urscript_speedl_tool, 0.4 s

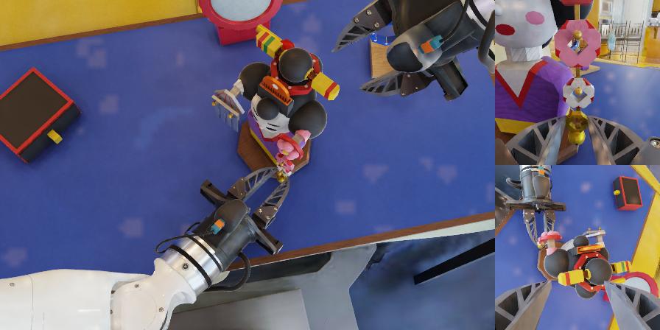R 127 516 307, -52 85 8, -58 -42 70, 46. L 46 772 256, 66 16 73, 74 1 -67, 18. Camera 1036, 0 94 34, 100 0 0

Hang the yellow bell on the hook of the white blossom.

speedl(in_tool([0.000, 0.000, 0.000, 0.00, 0.00, 0.00]), a=5) # right
rq_move(110) # right
speedl(in_tool([-0.004, 0.001, 0.001, 0.01, -0.02, 0.01]), a=5) # left
rq_move(156) # left
